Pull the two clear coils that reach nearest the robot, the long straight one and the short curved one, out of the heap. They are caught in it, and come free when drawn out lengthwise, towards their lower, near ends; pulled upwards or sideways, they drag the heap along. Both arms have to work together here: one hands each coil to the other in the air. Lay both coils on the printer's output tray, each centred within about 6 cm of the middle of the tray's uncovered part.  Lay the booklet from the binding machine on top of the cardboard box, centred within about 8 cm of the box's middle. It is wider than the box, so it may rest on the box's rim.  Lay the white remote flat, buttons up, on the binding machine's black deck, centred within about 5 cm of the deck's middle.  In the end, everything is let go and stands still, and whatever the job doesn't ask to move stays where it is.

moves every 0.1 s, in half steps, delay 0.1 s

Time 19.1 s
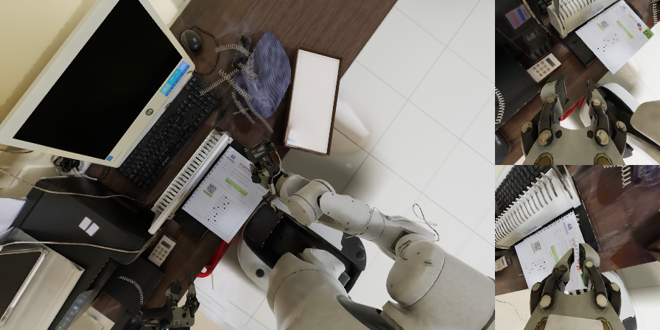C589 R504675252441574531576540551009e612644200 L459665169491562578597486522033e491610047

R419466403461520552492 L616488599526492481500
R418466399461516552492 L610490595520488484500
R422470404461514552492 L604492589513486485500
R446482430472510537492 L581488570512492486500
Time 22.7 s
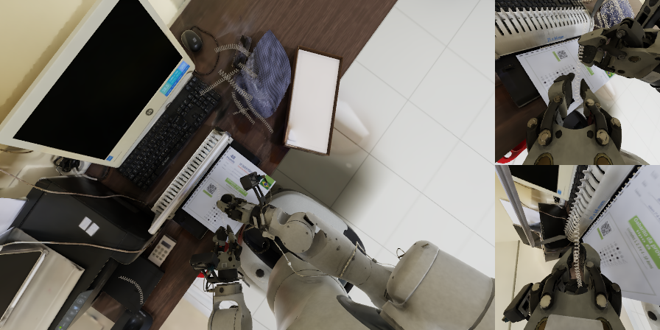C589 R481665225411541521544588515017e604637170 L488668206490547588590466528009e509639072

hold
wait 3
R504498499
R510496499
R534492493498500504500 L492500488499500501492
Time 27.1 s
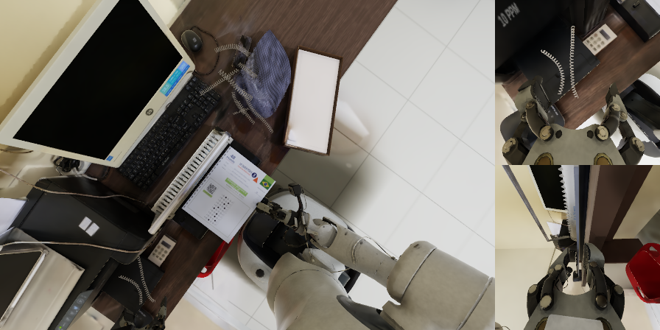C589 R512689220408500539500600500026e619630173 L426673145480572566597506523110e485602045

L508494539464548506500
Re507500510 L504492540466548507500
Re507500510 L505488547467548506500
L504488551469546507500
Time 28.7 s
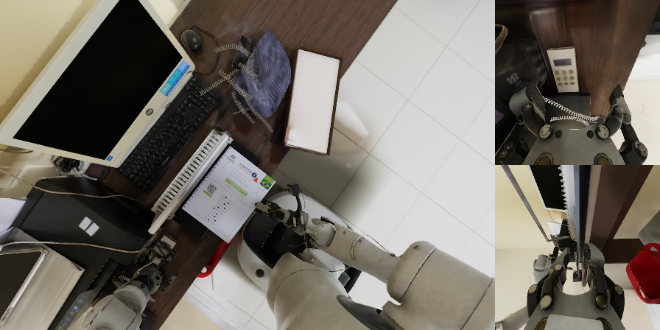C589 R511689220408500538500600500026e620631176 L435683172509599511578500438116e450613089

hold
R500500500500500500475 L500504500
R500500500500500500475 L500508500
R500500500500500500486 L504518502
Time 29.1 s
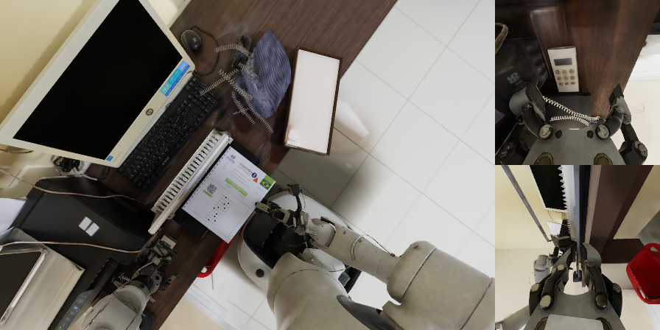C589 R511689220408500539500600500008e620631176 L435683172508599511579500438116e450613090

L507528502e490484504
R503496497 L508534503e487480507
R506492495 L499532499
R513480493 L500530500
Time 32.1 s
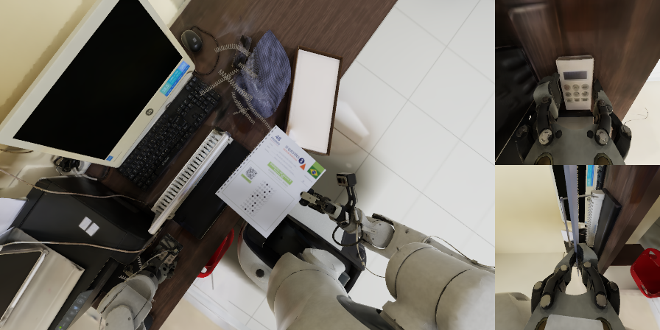C589 R545661236410499544499600499002e645599187 L437694173509599511579500438055e446608092

R584508608 L525500515e491488514
R582508606 L536500521e491490517
R581508605e505494547 L540496523500500500490
R582508606e499506528 L542494521
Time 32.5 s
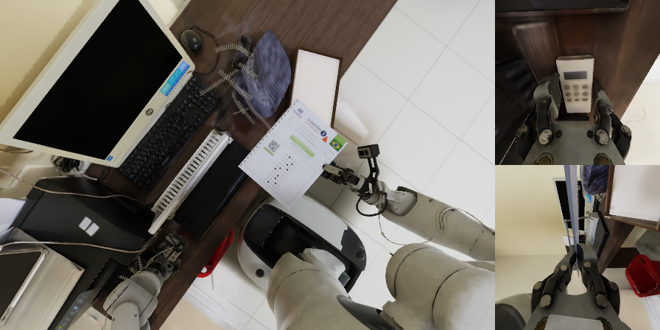C589 R562662257410500543499600499002e649595203 L441694176508599511579500439055e446608094

R586506614 L540474517503494500490
R583506614 L542458513501488501490
R579508609e492532535 L545452531503480503490
R578508608e485554516 L549454553505472506490
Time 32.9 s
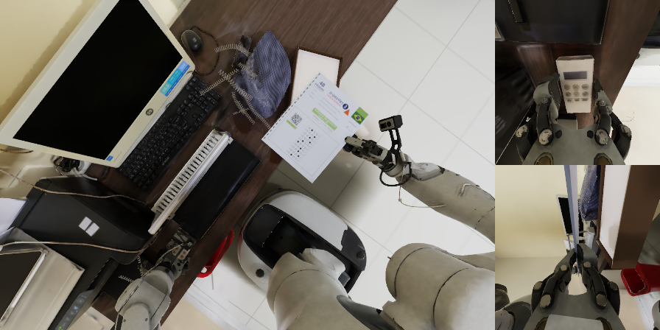C589 R579663278409500542500600499002e648597212 L449689179506599511584501446055e446608096

R563522592503506500499 L561470583507472507490
R544544571503506500499 L568484600505472506490
R515562540e461588511 L572494610504482502490e507510611
R500566524e455592501 L568502609503492503490e511498618
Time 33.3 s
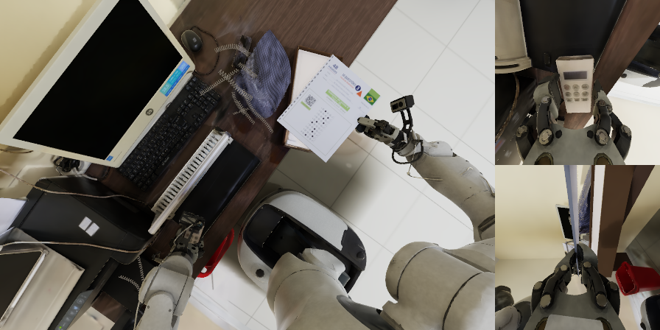C589 R590670293409501542501600500002e644608216 L461684195500599514594505466055e447612109

R494548517 L561502610
R492536515 L564504610
R493522510 L556508598
R495512507e483526494 L549510588
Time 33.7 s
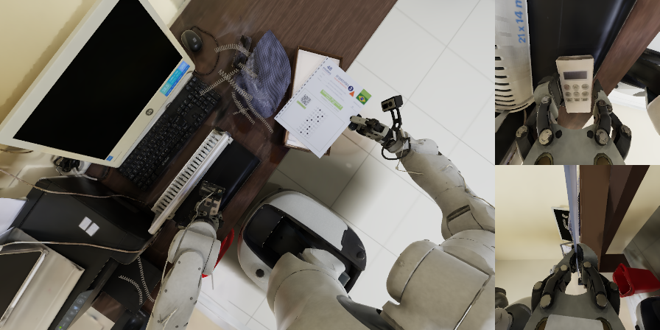C589 R588680295410500543500600500002e638620216 L475685216499599515595506468055e453614131

R500504506e486522488 L530514562e524478567
R503498506 L515516540e511474544
R503500503 L496514520
L497510511
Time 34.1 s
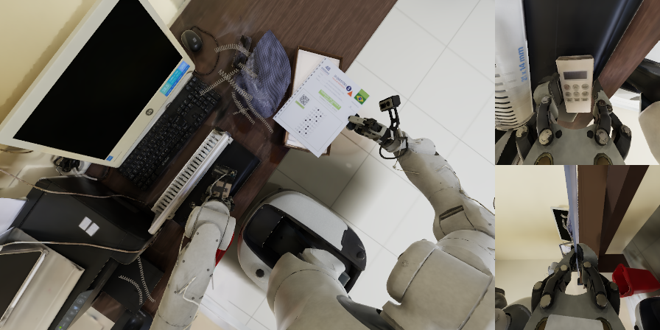C589 R588681296410500543501600500002e636623215 L482688227499599515595506468055e458612143

L495504507
Re495508494 L493502504e494486505
Re495508494 L493500504e493484504
L491500503
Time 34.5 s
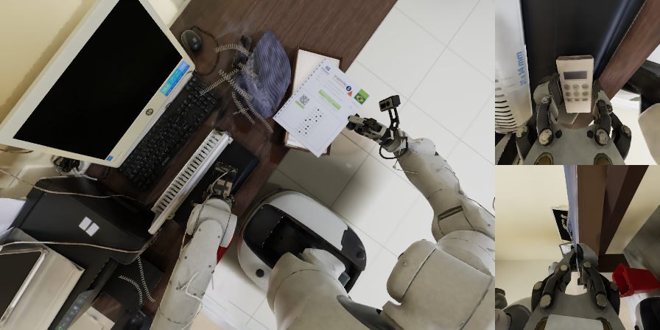C589 R588681296410500543500600500002e636624215 L483688228499599515595506468055e459612145

L491500503
L491500503
L493500501
L494500500
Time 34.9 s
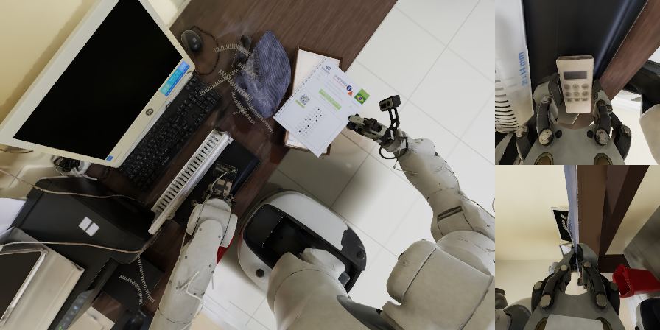C589 R588681296410500544500600500002e635624215 L482688228498599515595507468055e459611145

hold
hold
hold
R500500500500500500529 L500500500500500500521
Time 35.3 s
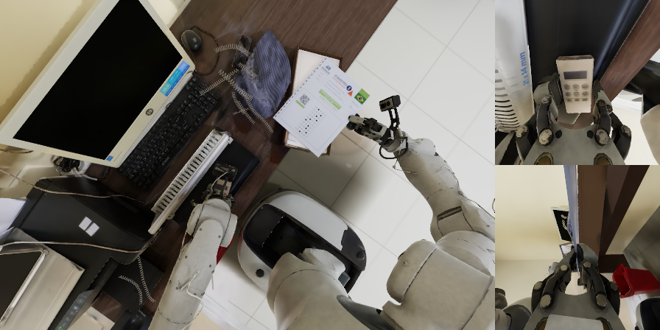C589 R588681296410500544500600500002e635624215 L482688228497599515594507468055e458610145

R500500500500500500529 L500500500500500500521
R500500500500500500521 L500500500500500500518
R501500499500500500505
hold
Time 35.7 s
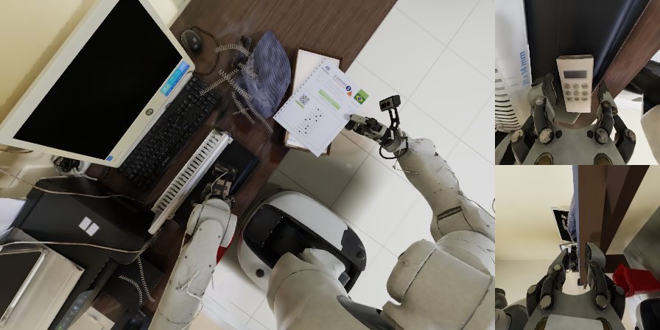C589 R588681296410500544500600500029e635624214 L481689228497599515594507468074e458610145

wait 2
R503500497 L500496500
R504500496 L501494499
R517502487500504500500 L503480494
R529502478500508500500 L505466490
R538502467500510500500 L507448478e468462486
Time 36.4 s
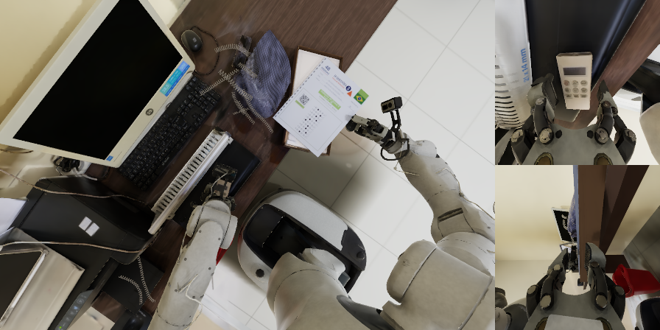C589 R590681295411500545500600500030e636624213 L482686227497599515595507468074e457609144

R541500465500510500500e499504449 L510440464e461452479
R531502471500508500500e495508456 L508440449
R520500484500508500500 L511442441
R506498492 L512456454
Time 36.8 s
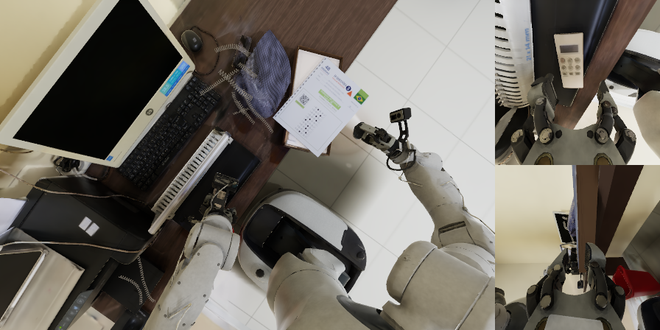C589 R597681289414500551500600500030e636624205 L484675219497599515595507469074e451602140

R503498497 L508470473e476454486
L505486487e485460498
Re494508497 L495494494
Re494508497
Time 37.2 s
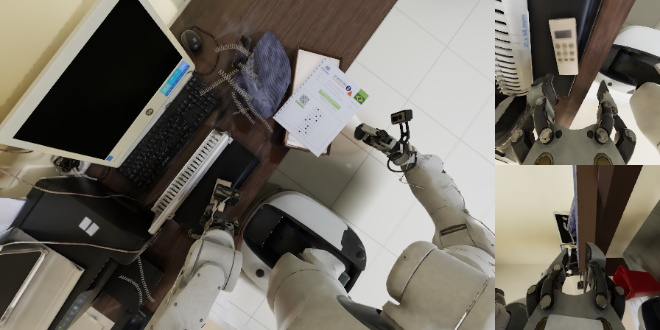C589 R598681288414501551501600500030e636624204 L485670214497599516595507468074e447596137

hold
hold
hold
hold
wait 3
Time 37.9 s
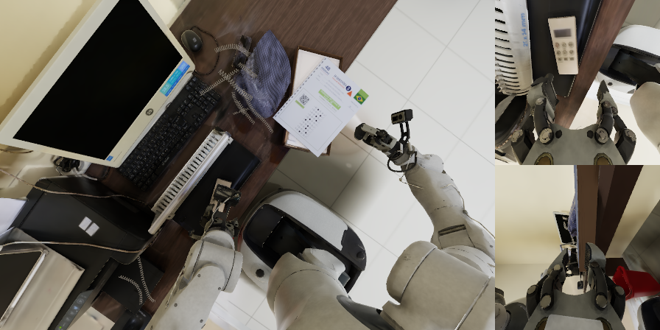C589 R598681288414501551501600500030e636625203 L485670213497599515594508468074e447596137

hold
hold
hold
hold
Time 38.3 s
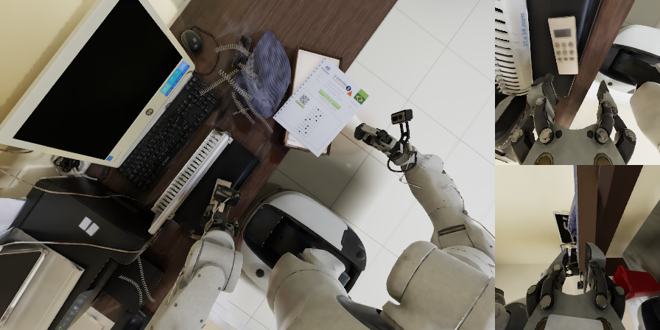C589 R598681288414501551501600500030e636625203 L485670213497599515594508468074e447596137

hold
hold
hold
hold
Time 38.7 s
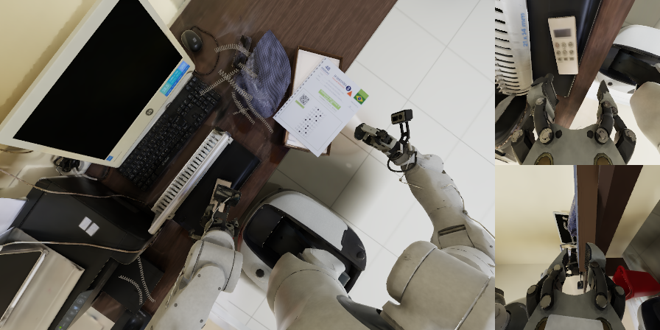C589 R598681288414501551501600500030e636625203 L485670213497599515594508468074e447596137

done
